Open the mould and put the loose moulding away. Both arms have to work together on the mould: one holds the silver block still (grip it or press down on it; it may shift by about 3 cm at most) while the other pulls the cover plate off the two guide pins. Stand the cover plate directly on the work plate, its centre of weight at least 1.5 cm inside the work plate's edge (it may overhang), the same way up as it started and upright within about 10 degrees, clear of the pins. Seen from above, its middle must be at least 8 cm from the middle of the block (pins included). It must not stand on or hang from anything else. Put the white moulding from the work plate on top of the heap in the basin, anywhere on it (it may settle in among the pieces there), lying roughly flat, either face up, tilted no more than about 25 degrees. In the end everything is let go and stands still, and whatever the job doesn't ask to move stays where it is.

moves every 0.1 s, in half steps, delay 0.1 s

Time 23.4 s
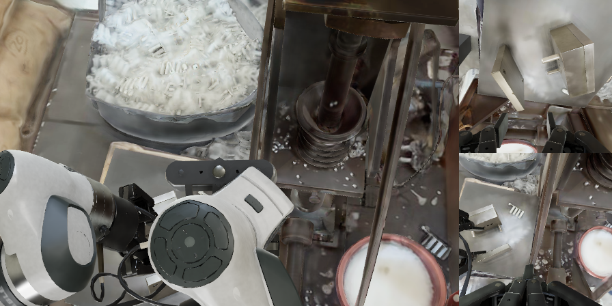C561 R507702328510593535599491496001e543635193 L478739347542590510493492599052e422627238

R646496447518502507500 L569544651486526545500
R650496451518502509500 L558554637486524541500
R680496452520504509500 L558556635488524545500
R684494456520504507500 L551580608489514531500
R676492458520504503500 L539606574491506518500
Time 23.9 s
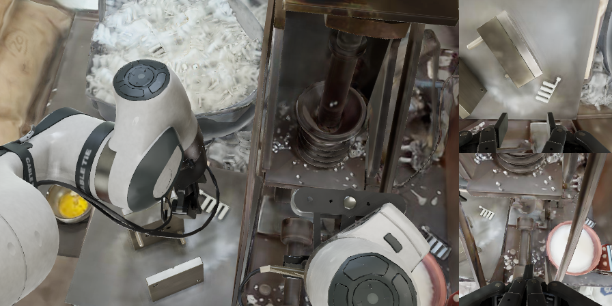C561 R538703322506591541599498490001e548645176 L490746369512599502515496599052e428630271

R631492464518502501500 L522606543492500508500
R595490472516500497500 L507594526494498504500
R555490479512498495500 L499556524
R529490485510498494500 L495528522
R517488487508498494500 L495510522
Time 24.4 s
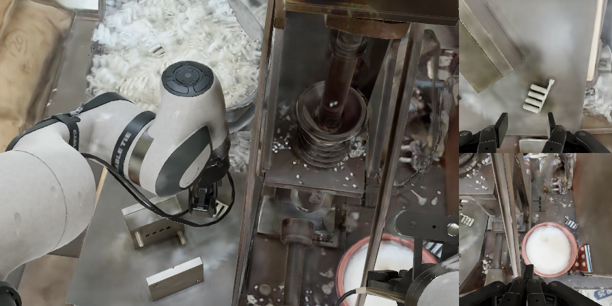C561 R559704318503589546599504487001e547653168 L495761373507600497518501598052e431638287

R514488489508498492500 L493502520
R514488489508498492500 L493504518
R514488489508498494500 L491506516
R510490490506498494500 L493506514
R508492492504500496500 L496506510
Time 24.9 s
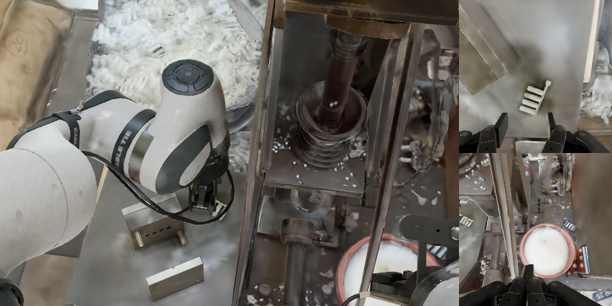C561 R560703318504588547599503488001e547654167 L494761375507600498517500598052e431639288

R502496494 L500506506
L502504502
hold
hold
hold
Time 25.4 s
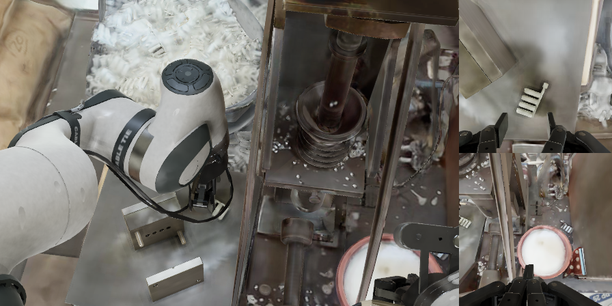C561 R561702316505587549599501488001e545657165 L494762376507600499517500599052e431639289

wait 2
L500512498
L500524498500502500500
L502540496
L504552494
L504556492
L502554492
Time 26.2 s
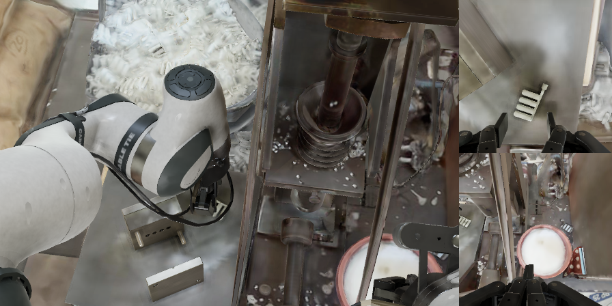C561 R561703316505587549599501488001e545657165 L495767376507600499517500598052e432641291

R500496502 L500546492
R500494502 L498538494
R500496502 L498530494
L496524494
L496520494
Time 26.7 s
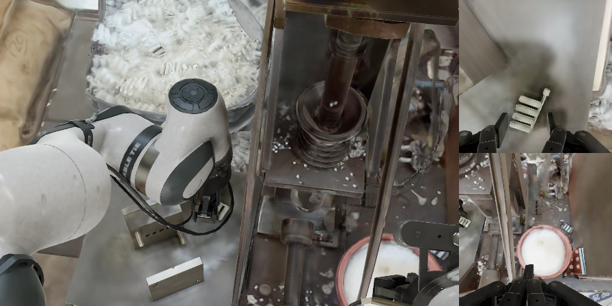C561 R561702317505587549599501488001e545656166 L495775376507600498518500598052e433644295

L496518494
L496518494
L496518492
L496514492
L496512492
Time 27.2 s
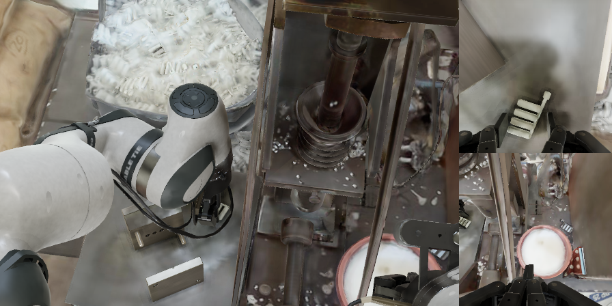C561 R561702317505587548599501487001e545656166 L496777376507600498518500598052e434645296

L496512492
L496512492
L496512492
L496512492
L496510492
L496512492
L496512492
L496512492
L496510492
L496512492
L496512492
L496506492500502500460
L496500492500502500460
L496500492500502500460
L493498488498502500462
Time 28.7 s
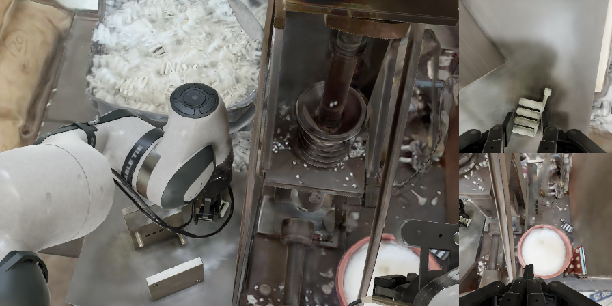C561 R561702317505587548599501487001e545656166 L496777377507600499518500598034e434645296

L493500488498502500470
L493500488498502500470
L493500488498502500470
L493500488
L493500488
L493500488
L493500488
L493500488
L493500488
L494500490
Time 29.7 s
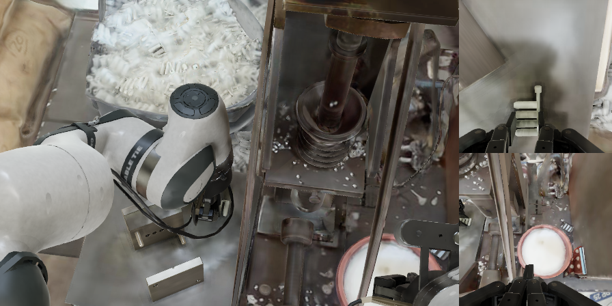C561 R561702317505587548599501487001e545656166 L496777376507600499518500598030e434645296

L496500494
L498500496
hold
hold
hold
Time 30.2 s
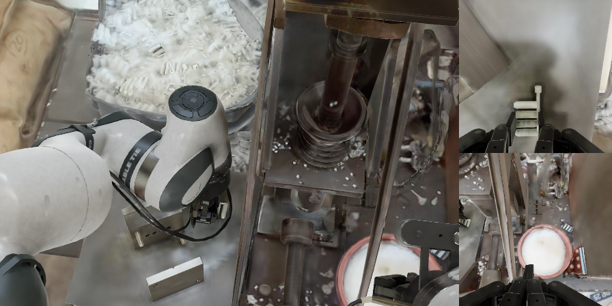C561 R561702317505587548599501487001e545656166 L495777375506600499519500598030e434644295

hold
hold
L500488500
L498476498
L496448498
L496422500
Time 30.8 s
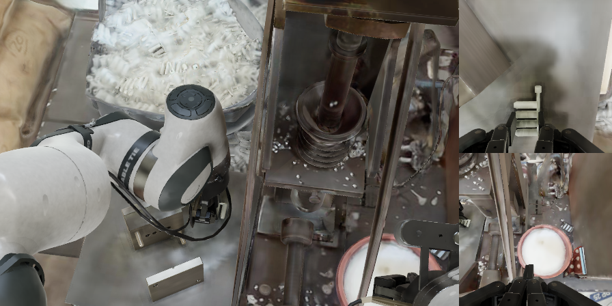C561 R561702317505587548599501487001e545656166 L494776375507600498518501598030e433643294

L496382504
L496352508
L489350525
L484358543506500500490
L468398588510500498490
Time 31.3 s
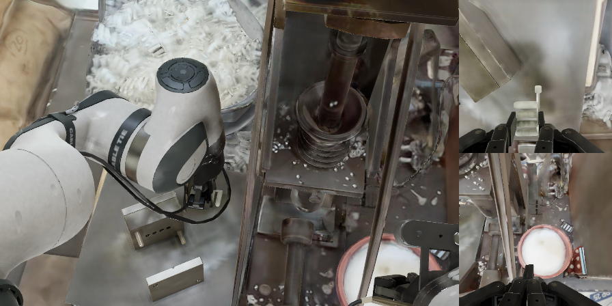C561 R561702317505587548599501487001e545656166 L492759375507600497518502598030e431638288

L456434624512500497490
L443466659512500495490
L438486681512500497490
L439496695512500497490
L441502701514502499490
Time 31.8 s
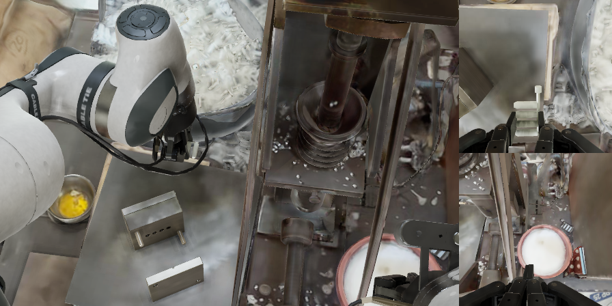C561 R561702317505587548599501487001e545656166 L481748395509600504517494598030e428639290

L443502705514502499490
L441500707514502501490
L441498705514502501490
L439498705514502501490
L452514674514500503490
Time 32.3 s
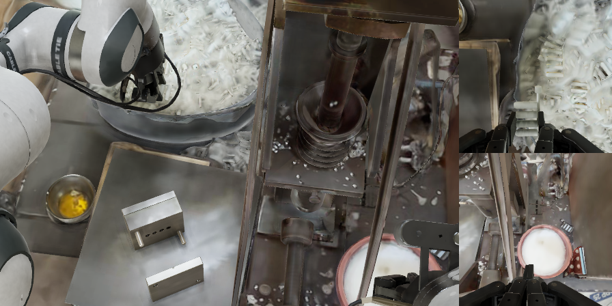C561 R561702317505587548599501487001e545656166 L468748426512599511517487598030e426653306

L464530644512500503490
L484554599508500506490
L497566566506502506490
L502558544504502506490
L504542534506502508490
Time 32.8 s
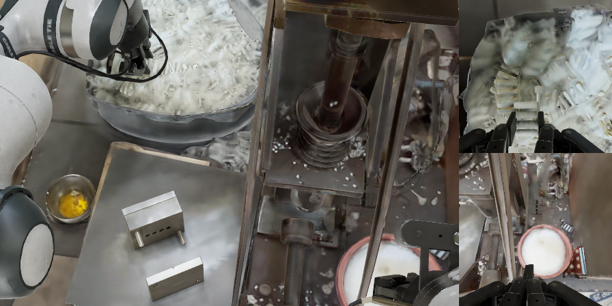C561 R561702317505587548599501487001e545656166 L461756443514598514517484597030e425669318

L505524532508500508490
L505516532510500508490
L505506530510500508490
L503502530508500508490
L503498528508500508490
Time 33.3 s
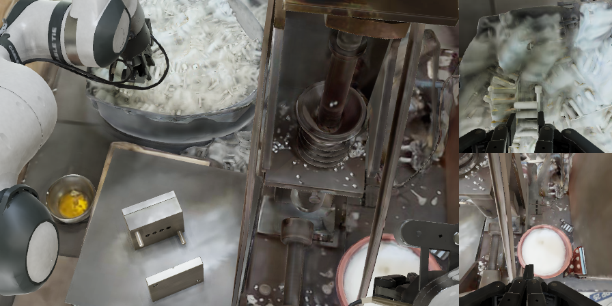C561 R561702317505587548599501487001e545656166 L461762443514598513517485597030e425673319

L503496528508500508490
L503496528508500508490
L503496528508500508490
L505498524508500508490
L505500518506500506490
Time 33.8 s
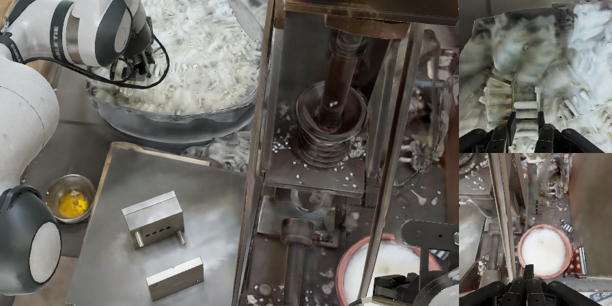C561 R561702317505587548599501487001e545656166 L461762445513598515518483597030e426673320

L502502510
L498500504
L496500502
L494498500
L496498498
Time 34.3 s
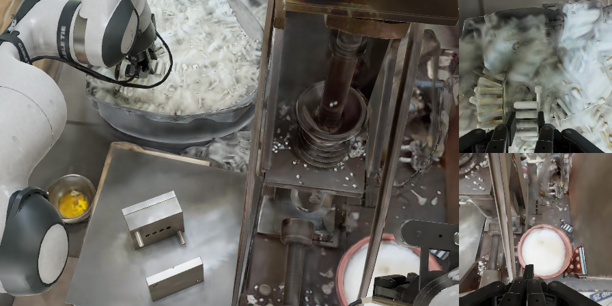C561 R561702317505587548599501487001e545656166 L462762447511598517519481596030e427675320

L500500496
L500500496
L500500496
L500500496
L500500496
L500500496
L500500496498500498522
L500500498498500498522
L500500498498500498522
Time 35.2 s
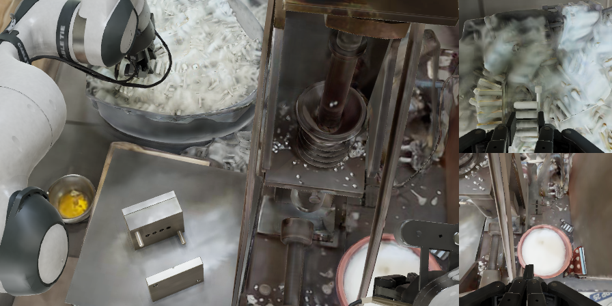C561 R561702317505587548599501487001e545656166 L462762447511598517518481597034e427675320

L500500498498500498514
L500488496
L502476492
L497452484
L495428474
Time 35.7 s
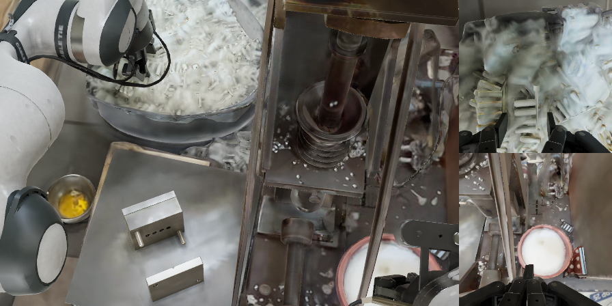C561 R561702317505587548599501487001e545656166 L461761448511598518518481597052e427674320

L490408456
L487398441
L487414437
L489434436
L494462446
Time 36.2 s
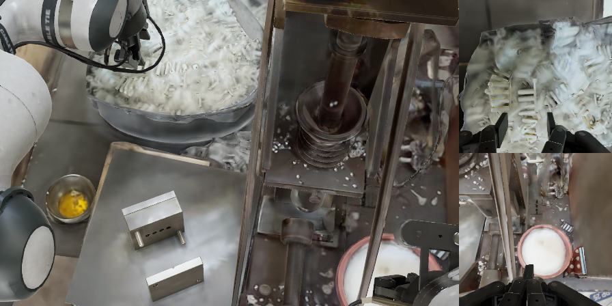C561 R561702317505587548599501487001e545656166 L459747445510598519518479596052e426666316

L498484456
L500496466
L503500474
L503498478
L503494480
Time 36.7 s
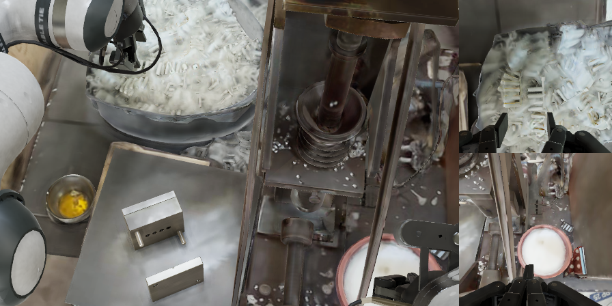C561 R561702317505587548599501487001e545656166 L459745441510598517518481596052e425661313

L501492484
L499492488
L500494494
hold
hold
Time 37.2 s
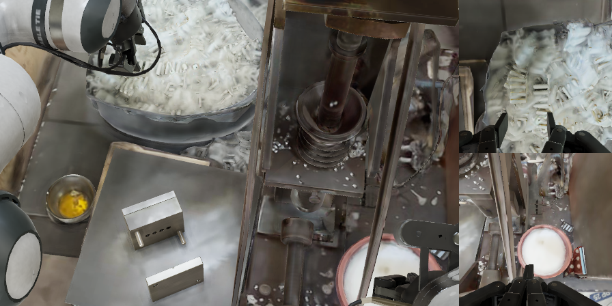C561 R561702317505587548599501487001e545656166 L459743439511598516517482597052e424659312

L502504504
L502504506
L500502506
L500502508
L500500508
L502500506
L502500506
R500500500500500500540 L502500506
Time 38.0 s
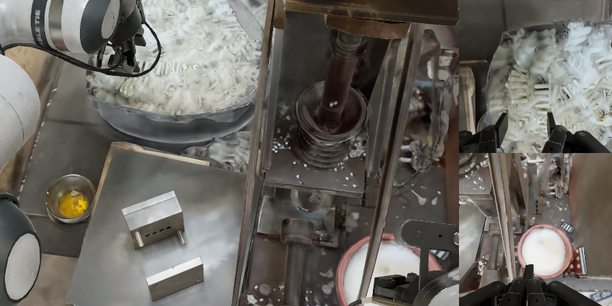C561 R561702317505587548599501487001e545656166 L459743438511598516518482597052e424659311

R500500500500500500540 L502500506
R500500500500500500540 L502500506
R500500500500500500540 L502502506
R500500500500500500540 L502502506
R500500500500500500540 L502502506
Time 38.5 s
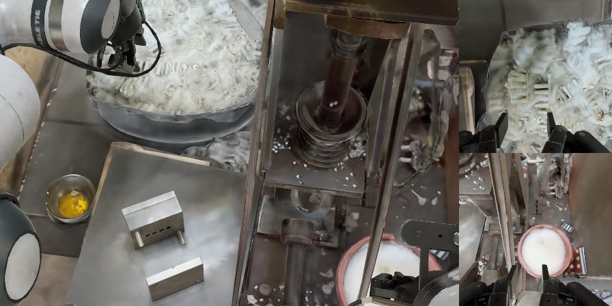C561 R561702317505587548599501487039e545656166 L459743438511598516518482597052e424659311

R500500500500500500540 L502502504
R500500500500500500536 L502502504
R500500500500500500526 L502502504
R500500500500500500516 L500502504
R500500500500500500506
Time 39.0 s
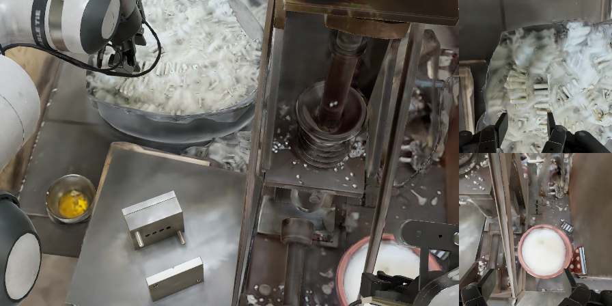C561 R561702317505587548599501487086e545656166 L459744439511598516518482597052e424659312

hold
hold
hold
hold
hold
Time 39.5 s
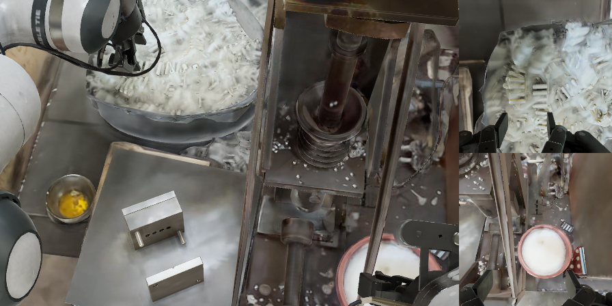C561 R561702317505587548599501487089e545656166 L459744439511598517518482597052e424659312

hold
hold
hold
hold
hold
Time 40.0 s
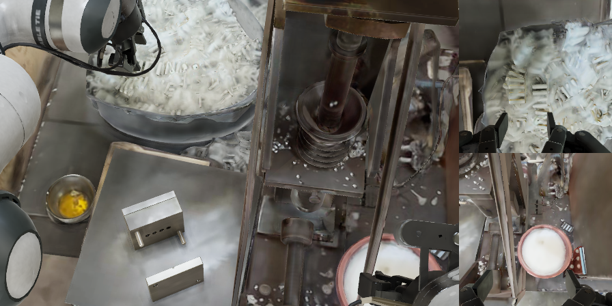C561 R561702317505587548599501487089e545656166 L459744439511598517518482597052e424659312

hold
hold
hold
hold
hold
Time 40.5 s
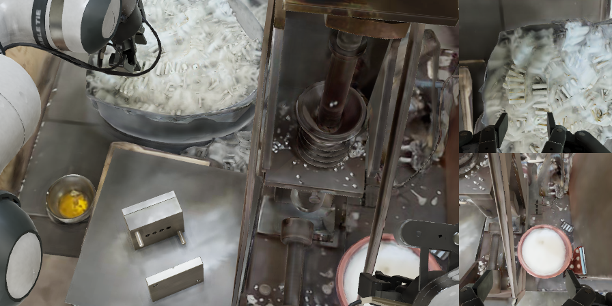C561 R561702317505587548599501487089e545656166 L459744439512598517518482597052e424659312

done
